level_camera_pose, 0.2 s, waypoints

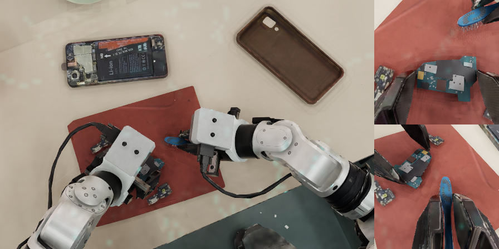R -4 898 216, -83 55 13, 16 2 99, 11. L -72 909 187, 39 78 49, 80 -3 -60, 58. Camera 933, 0 97 26, 100 0 0
R499724304417555513516502599011 L482727297539578549580497440058

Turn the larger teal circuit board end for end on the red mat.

R499724304417555513516502599000 L482726298552577537559499419047
